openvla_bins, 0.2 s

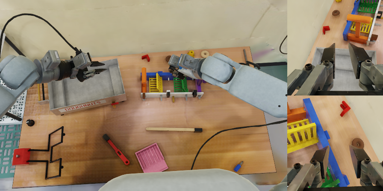R 123 -125 968, -37 -14 92, 35 -93 -1, 33. L -154 -108 833, 69 -15 71, 39 90 -19, 20. Camera 965, 0 -38 -92

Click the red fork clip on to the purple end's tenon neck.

121 120 140 122 121 178 86 128 128 128 128 128 128 54
